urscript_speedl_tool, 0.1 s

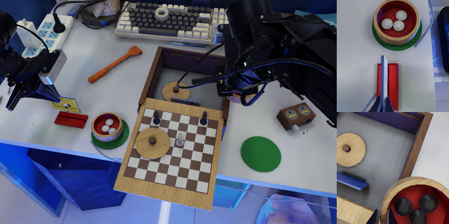R 120 444 381, -9 87 49, 99 2 15, 7. L -258 513 403, 56 82 -10, -19 0 -98, 3. Camera 605, 0 82 58, 100 0 0

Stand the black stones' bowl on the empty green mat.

speedl(in_tool([-0.081, 0.053, -0.022, 0.04, -0.02, -0.19]), a=5) # right
rq_move(255) # right
speedl(in_tool([0.000, 0.000, 0.000, 0.00, 0.00, 0.00]), a=5) # left
rq_move(255) # left
